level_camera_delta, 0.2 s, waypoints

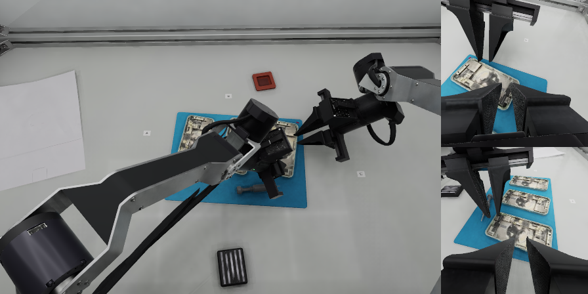R 187 588 290, -67 74 -5, -10 -3 99, 21. L 134 584 229, 64 74 20, 29 1 -96, 19. Camera 636, 0 91 41, 100 0 0

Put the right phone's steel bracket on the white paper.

R502503502501500501499 L509512496499500501499
